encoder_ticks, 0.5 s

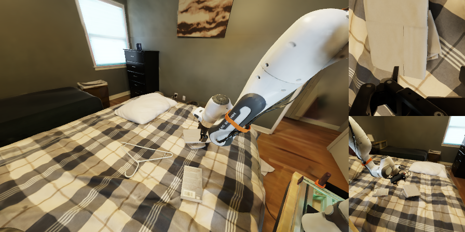R joints 38 31 -36 -135 1 179 -45, 586 -31 159, 33 -26 -91, -72 55 -42, 85. Camera 262 488 641, 65 -56 -52, -63 -77 6
2481,2398,1642,509,2060,4086,1536,85

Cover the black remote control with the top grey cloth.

2552,2326,1580,467,2051,4032,1543,85
